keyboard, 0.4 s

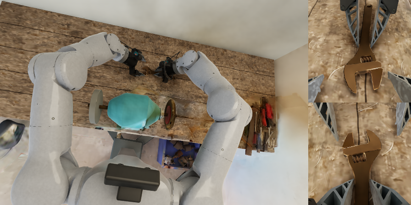R 146 837 348, -57 82 11, 18 -1 98, 19. L 76 829 368, 71 70 -4, -5 0 -100, 81. Camera 848, 16 97 20, 99 -16 0

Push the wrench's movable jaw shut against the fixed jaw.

R> x19 L> f5
